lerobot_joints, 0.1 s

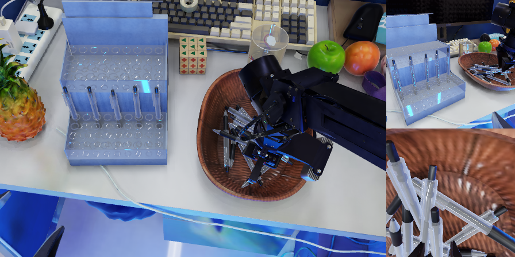R joints 23 108 78 -44 10 139, 392 -173 57, 27 -6 -96, -84 46 -27, 21. L joints -19 3 1 2 15 2, 216 185 185, 83 -55 -2, -55 -83 -1, 88. Camera -3 -1 724, 55 -5 -83, -4 -100 4
{"right_j1.pos": 22.6, "right_j2.pos": 108.5, "right_j3.pos": 78.4, "right_j4.pos": -44.1, "right_j5.pos": 9.8, "right_j6.pos": 139.2, "right_grip.pos": 24, "left_j1.pos": -18.8, "left_j2.pos": 3.2, "left_j3.pos": 1.1, "left_j4.pos": 2.3, "left_j5.pos": 15.3, "left_j6.pos": 1.6, "left_grip.pos": 100}

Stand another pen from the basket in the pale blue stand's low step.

{"right_j1.pos": 22.1, "right_j2.pos": 110.0, "right_j3.pos": 77.6, "right_j4.pos": -41.5, "right_j5.pos": 9.9, "right_j6.pos": 138.9, "right_grip.pos": 24, "left_j1.pos": -18.8, "left_j2.pos": 3.2, "left_j3.pos": 1.1, "left_j4.pos": 2.3, "left_j5.pos": 15.3, "left_j6.pos": 1.6, "left_grip.pos": 100}
